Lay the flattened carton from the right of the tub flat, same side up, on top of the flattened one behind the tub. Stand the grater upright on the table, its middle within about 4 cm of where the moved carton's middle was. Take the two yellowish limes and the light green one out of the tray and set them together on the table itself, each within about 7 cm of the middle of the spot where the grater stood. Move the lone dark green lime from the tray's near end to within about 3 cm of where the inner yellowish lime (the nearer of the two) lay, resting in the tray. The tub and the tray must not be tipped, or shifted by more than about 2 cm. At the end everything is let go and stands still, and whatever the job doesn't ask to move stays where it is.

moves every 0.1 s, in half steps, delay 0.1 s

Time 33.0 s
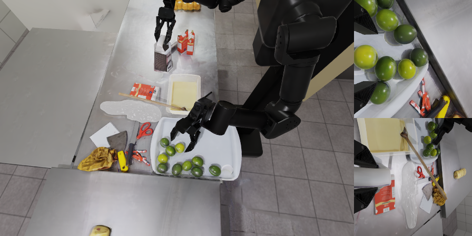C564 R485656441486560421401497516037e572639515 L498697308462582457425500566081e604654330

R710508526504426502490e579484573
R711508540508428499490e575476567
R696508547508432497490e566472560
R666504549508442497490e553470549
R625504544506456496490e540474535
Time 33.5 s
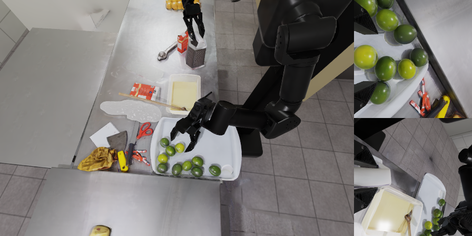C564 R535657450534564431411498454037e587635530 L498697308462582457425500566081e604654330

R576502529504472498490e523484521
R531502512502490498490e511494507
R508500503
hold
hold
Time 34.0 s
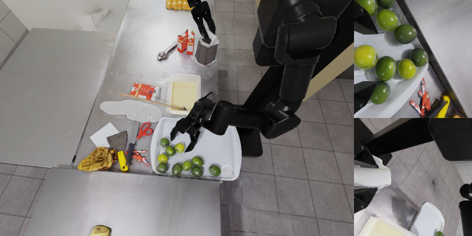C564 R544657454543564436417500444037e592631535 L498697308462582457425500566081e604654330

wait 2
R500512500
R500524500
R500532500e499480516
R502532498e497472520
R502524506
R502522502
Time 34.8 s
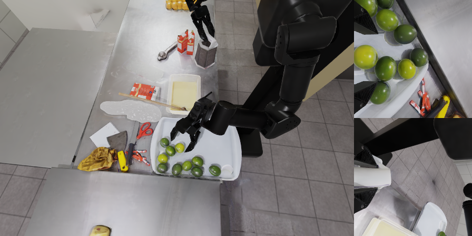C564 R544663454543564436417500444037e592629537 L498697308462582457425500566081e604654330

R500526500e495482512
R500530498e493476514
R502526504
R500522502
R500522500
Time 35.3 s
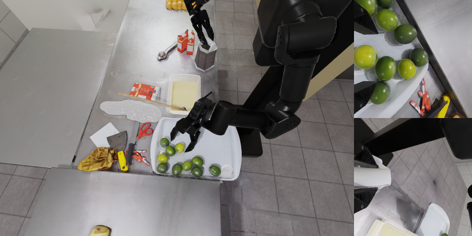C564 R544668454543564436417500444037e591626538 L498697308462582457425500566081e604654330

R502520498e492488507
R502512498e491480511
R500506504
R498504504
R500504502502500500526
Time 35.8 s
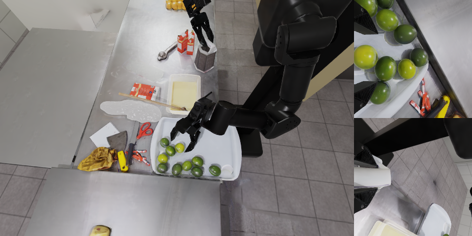C564 R544671454543564436417500444038e590624539 L498697308462582457425500566081e604654330

R500504502502500500526
R500504502502500500522
R500502500500500500508
hold
hold
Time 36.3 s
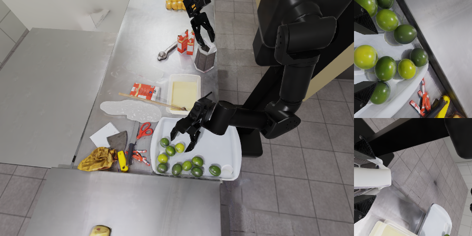C564 R544671454543564436417500444061e590624539 L498697308462582457425500566081e604654330

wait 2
R498488502
R496476504
R496468506
R494468506
R494468506e491470515
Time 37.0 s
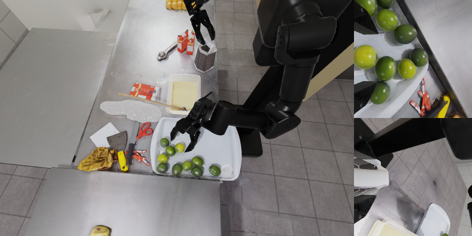C564 R544665455543564436417500444061e589622540 L498697308462582457425500566081e604654330

R496480502e493476511
R498494504
hold
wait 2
R482466525502502500500e496484506
R449400576502506500500e491456519
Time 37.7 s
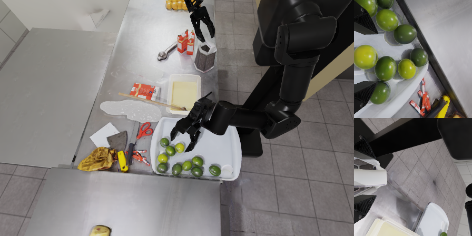C564 R544662457544563437417501444061e588618542 L498697308462582457425500566081e604654330

R436376590500510502500e489446521
R455426553500508504500e495468512
R487480513
hold
hold
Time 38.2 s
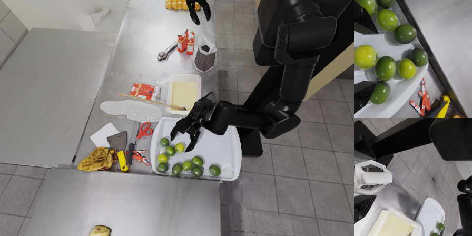C564 R535647468541564435415501447061e587612545 L498697308462582457425500566081e604654330

hold
L502512502500500500482
L506524502500500500482
L508532505500500498486
L508534505502500498495
L504534506
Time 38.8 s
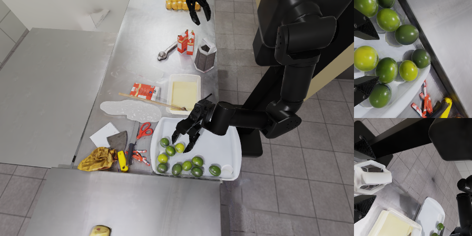C564 R535647468541564435415501447061e587612545 L498701307462581456425500566064e605654331

L504536504
L502536506
L502534506e501508518
L502522504e501506516
L500514506
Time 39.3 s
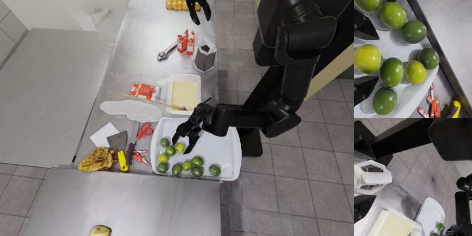C564 R536647468541564435415501447061e587612545 L499709308462582457425500566064e606655332

L498510500
L500508502500500500475
L500506504500500500475
L500504506500500500481
L500502506502500500489
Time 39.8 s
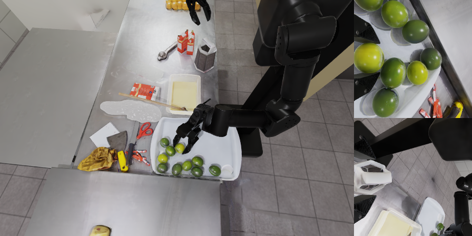C564 R536647468541564435415501447061e587612544 L498709307462581456425500566050e606655333

L500502504502500500489
L500502504502500500489
L500490502
L500478502
L498468500
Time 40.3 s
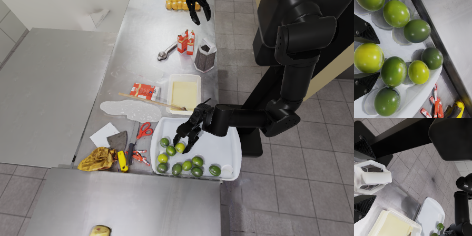C564 R536647468541564435415501447061e587612544 L499709308463582457425500566050e606655333

L496464496
L496470496
L496470494
L496468496
L494462494
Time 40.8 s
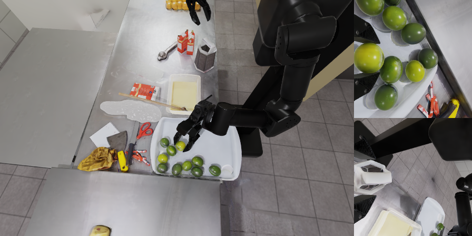C564 R536647468541564435415501447061e587612544 L499702309463583458425500566050e605655333

L494462496
L494470494
L494482496
L496490496
L498494496
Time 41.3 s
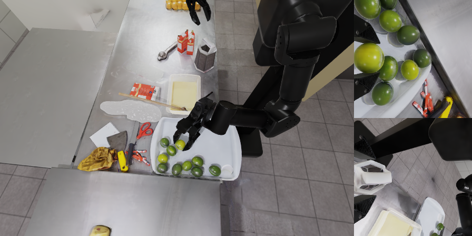C564 R536647468541564435415501447061e587612544 L499698308463582457425500566050e604655332

L498494496
L498494496
L498496498
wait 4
L491496517500506500490e494502502
L470484562502524502490e482504507
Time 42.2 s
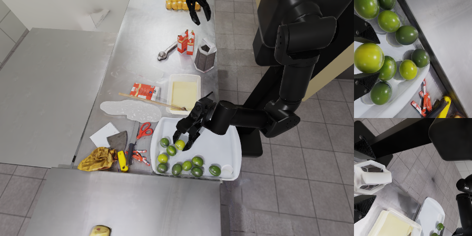C564 R536647468541564435415501447061e587612544 L497696310461582459427500569050e602655333

L448466622504546504490e467508512
L435448669505562508490e453510517
L438434692503572512490e445508520
L455424693501574512490e441506522
L473426670497568512490e445504520
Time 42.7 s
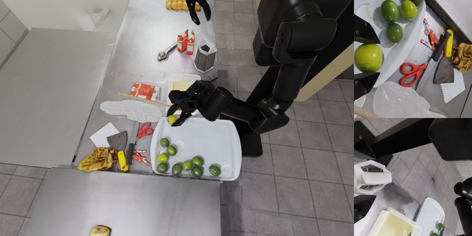C564 R536647468541564435415501447061e587612544 L486683352440579489477496597050e593656335

L485436631495554514490e455502517
L494458585497534510490e473500512
L496482538500514504490e486500507
L499496510
L500502504
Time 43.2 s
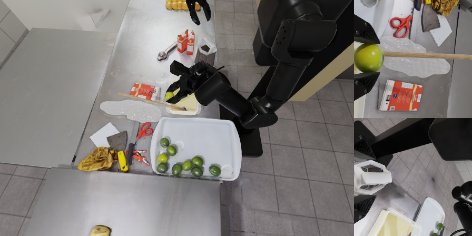C564 R536647468541564435415501447061e587612544 L485675366435576500497498600050e587657337

L500502504
L500504502
L500504502
L502502502
hold
L496504504e496500502
L487514519504502498490e490500507
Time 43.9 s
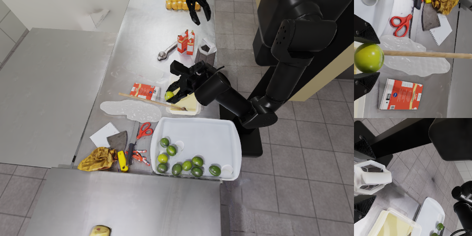C564 R536647468541564435415501447061e587612544 L484676366435576500497498600050e586657338

L473524542510504495490e479502515
L458532561516504495490e467502522
L447538580518506495490e460500529
L440544596518508495490e452498535
L433546613518512497490e444496540
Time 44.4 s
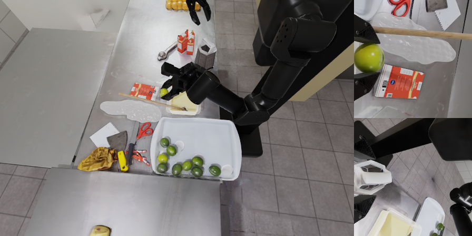C564 R536647468541564435415501447061e587612544 L474686381439578512501485599050e579657344

L430544625516516499490e441492544
L431540633512518501490e435486548
L431536637508522505490e433482550
L435532639505526508490e433476550
L443528634501528510490e433472550
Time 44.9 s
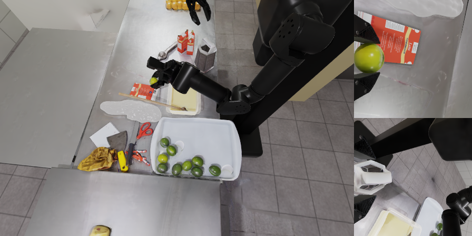C564 R536647468541564435415501447061e587612544 L457698413441575529517476596050e564653355

L448520626497532512490e437468550
L457518615491534515490e441466548
L462512601489536515490e445464546
L472510588487536515490e453464543
L475504570485532515490e458464537
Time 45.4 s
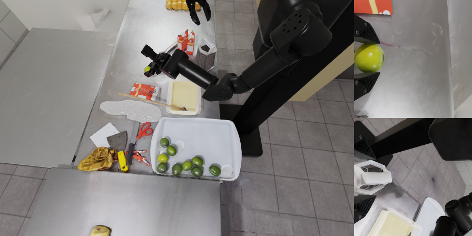C564 R536647468541564435415501447061e587612544 L447704441443571543550488586050e551645366

L484504557485530513490e466468532
L487502541487526511490e472472526
L490500529489518509490e479478519
L493500516492510505490e487486513
L497498508498506502490e494494506
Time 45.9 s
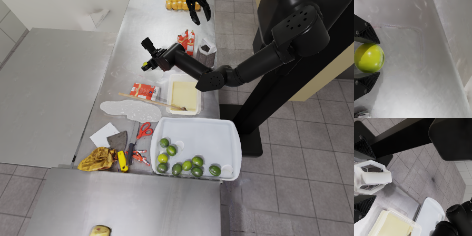C564 R536647468541564435415501447061e587612544 L445705449446571545564500577050e545641371

L496496502
hold
hold
hold
L498510500
L498522500
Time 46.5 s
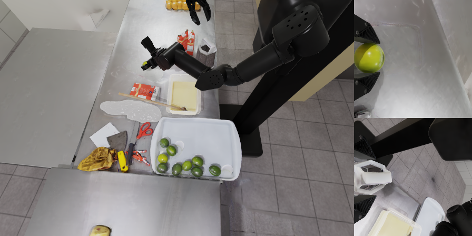C564 R536647468541564435415501447061e587612544 L444705449446570546564500576050e545640372

L502528500
L504520504
L504514504e489490493
L504512504e487488489
L495508490
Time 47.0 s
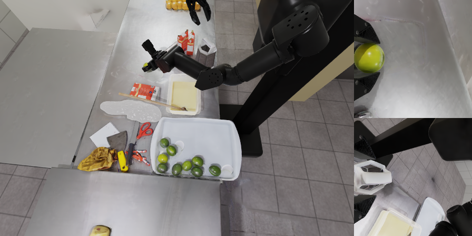C564 R536647468541564435415501447061e587612544 L445710450446570547565498576050e544639372

L495504490
L500504494498500500514
L500504496498500500512
L500502496498500500509
hold
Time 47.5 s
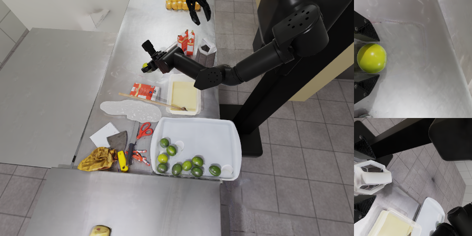C564 R536647468541564435415501447061e587612544 L444710449446571546565500576060e543639371

hold
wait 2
L502488498
L504476498
L504470498
L504472496
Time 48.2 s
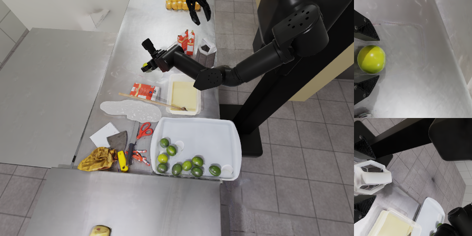C564 R536647468541564435415501447061e587612544 L445706449446571546565500576060e543638369

L506472494e490492475
L506472496e488490473
L499478492
L498488498
hold
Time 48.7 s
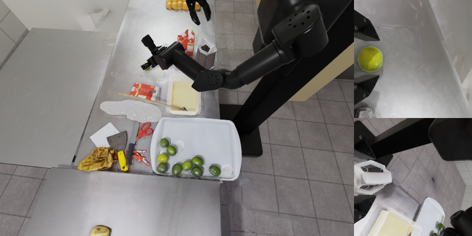C564 R536647468541564435415501447061e587612544 L446701448446571546565500576060e542638365

hold
hold
L501500486502498498500e501502492
L503498448503492492500e504504466
L505492395505486484500e509506429
L512480347505482480500e517504397
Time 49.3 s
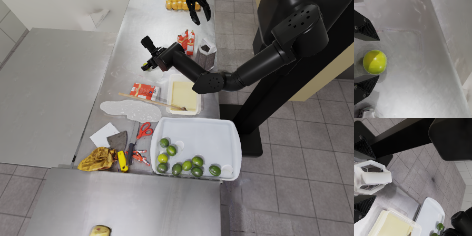C564 R536647468541564435415501447061e587612544 L447700439449573545561494579060e544637357

L526460316503484482500e530498372
L545442303501488484500e541488357
L563426303495494488500e551474354
L580418314488502493500e555462364
L591418336482508497500e556454380
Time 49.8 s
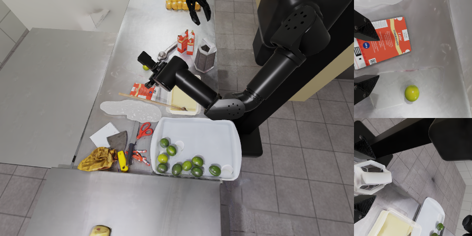C564 R536647468541564435415501447061e587612544 L462685395458581541555487582060e551633328

L591430364478510499500e552452400
L578448399480510499500e541456427
L548470439486508499500e525470456
L518488473494504500500e513488481
L506498494
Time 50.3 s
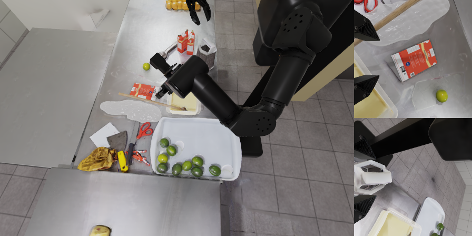C564 R536647468541564435415501447061e587612544 L477673374461586533561497579060e560625311

hold
hold
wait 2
L501506490500496500500e506504500
L504522464498486498500e519506491
L509546425496474494500e539508481
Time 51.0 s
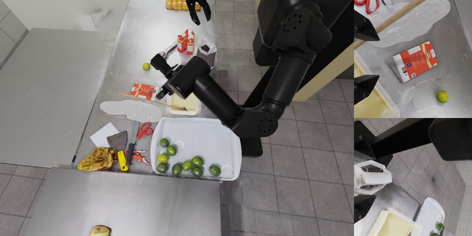C564 R536647468541564435415501447061e587612544 L478676369459586530556497583060e565625308

L520568380491464491500e558508472
L536582345485454487500e572502465
L554586320479450485500e580494461
L571582301475448484500e582484461
L587568296471448484500e580474463
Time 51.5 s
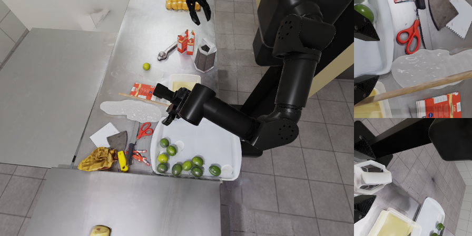C564 R536647468541564435415501447061e587612544 L485691333459591503523507597060e578624302

L595552301469452484500e570468465
L595534321469458484500e556464470
L584518350471466484500e541464477
L567508389477476487500e527470484
L542504433486486493500e517482491
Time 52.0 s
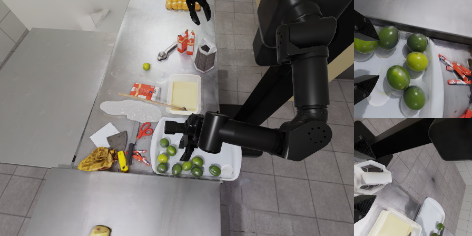C564 R536647468541564435415501447061e587612544 L504696293474591468492530595060e590618295

L522504472494494496500e508492495
L510502493
hold
hold
hold
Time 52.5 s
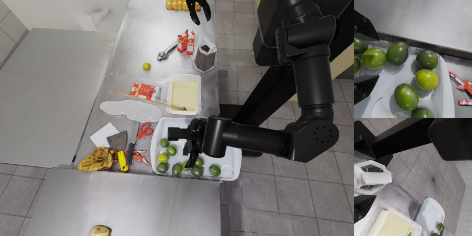C564 R536647468541564435415501447061e587612544 L506697290476591465490533594060e592616294

hold
L500512496
L501524492
L503532492
L504532494
L504532494
L504532494
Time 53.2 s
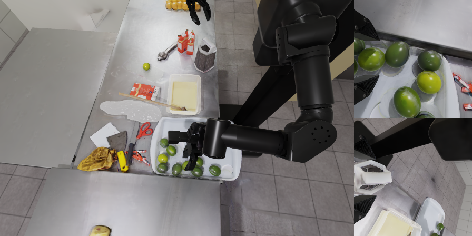C564 R536647468541564435415501447061e587612544 L506703287476590465490534594060e592617295

L504532494
L504532494
L502524496
L502518498
L502514498
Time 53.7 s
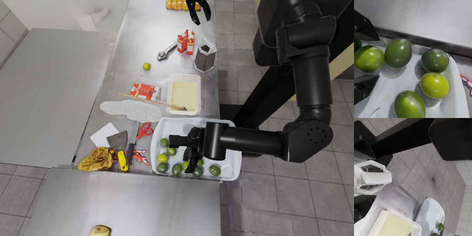C564 R536647468541564435415501447061e587612544 L507709285476590465490534594060e592618295

L502510500502498500476
L502508502502498498476
L502506502500500498481
L502504500500500500490
L502504502500500500490
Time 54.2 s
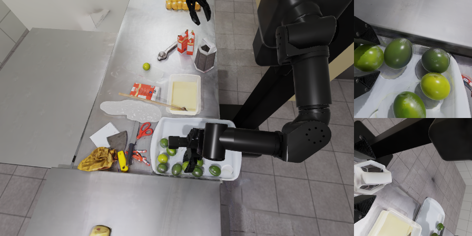C564 R536647468541564435415501447061e587612544 L507709285476591465489533594046e592619296

L502504502502500500490
L502492502
L502478502
L502470500
L496464494
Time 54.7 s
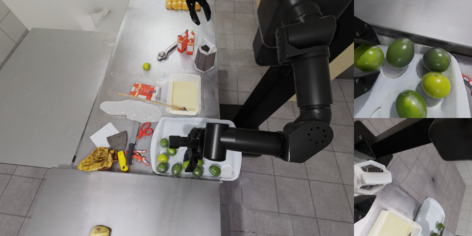C564 R536647468541564435415501447061e587612544 L507707286477591466489532594046e592618295

L498474496
L496472496
L498470498
L496464496
L496466496
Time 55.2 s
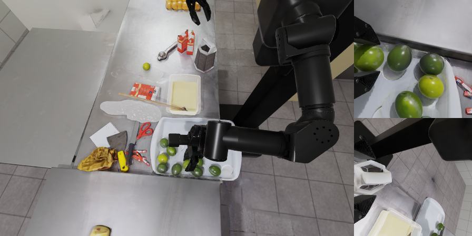C564 R536647468541564435415501447061e587612544 L507700286477591466489532594046e593616294

L496474496
L496484496
L498494498
L498496498
L498496498
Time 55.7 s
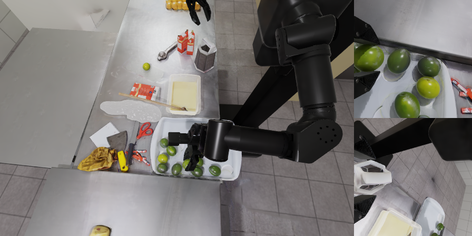C564 R536647468541564435415501447061e587612544 L507697285476591466489532594046e593614294

L498496498
L498496498
L498496500
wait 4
L495500512502502500490e496504502
L479500549506510504490e490512507
L458500601514520507490e481524511
L442494650523532509490e469536520
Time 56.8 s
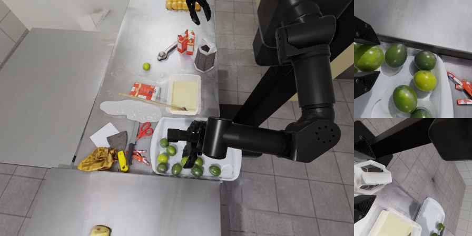C564 R536647468541564435415501447061e587612544 L502697298471592474498527596046e589617296

L428476685527542512490e456542525
L420454710527548516490e446540530
L426436721525552518490e434536534
L436424719521552521490e430528537
L451416702517550521490e428520537
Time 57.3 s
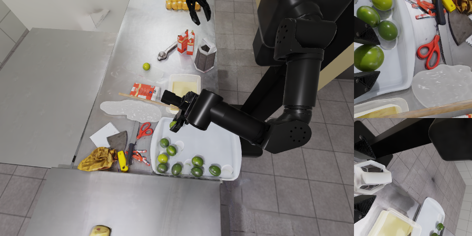C564 R536647468541564435415501447061e587612544 L489687344458590505533510594046e579624301

L467420671511546517490e434510532
L480432628507538516490e446504526
L487454579505524512490e465500516
L494480534502510504490e485500509
L499496510
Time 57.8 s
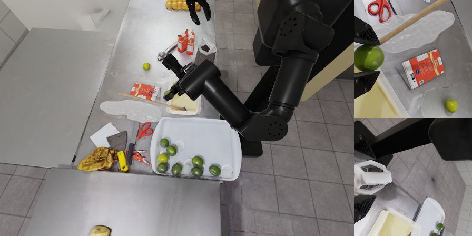C564 R536647468541564435415501447061e587612544 L485675370453585522556510582046e568626306

L498500504
L500500504
L500502504
L500502504
hold
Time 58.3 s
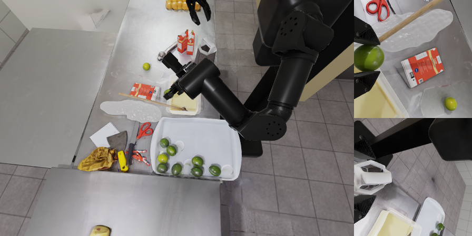C564 R536647468541564435415501447061e587612544 L484674370453585523556509582046e567628309

hold
L493506509502498500490e498508506
L472522526508492501490e491524523
L445544554514486501490e481544547
L432568589520484499490e471562574
L424582623522484501490e464570599
L428588653522488503490e464568619
